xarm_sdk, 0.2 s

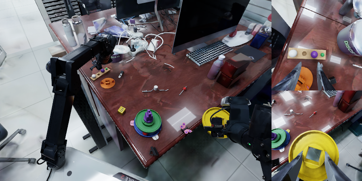R 294 -249 201, 68 23 -70, 33 -95 1, 48. L 527 384 86, 27 47 -84, 93 -36 10, 37. Camera -43 -61 654, 61 24 -75, 36 -93 0
right.set_servo_cartesian([294.2, -248.8, 201.1, 179.3, -46.0, 19.6])
right.set_gripper_position(460)
left.set_servo_cartesian([527.3, 383.7, 86.2, 173.0, -32.2, 72.8])
left.set_gripper_position(358)

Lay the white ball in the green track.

right.set_servo_cartesian([293.9, -267.6, 210.1, 180.1, -50.1, 13.6])
right.set_gripper_position(36)
left.set_servo_cartesian([488.2, 391.5, 79.6, 178.4, -30.4, 70.1])
left.set_gripper_position(367)
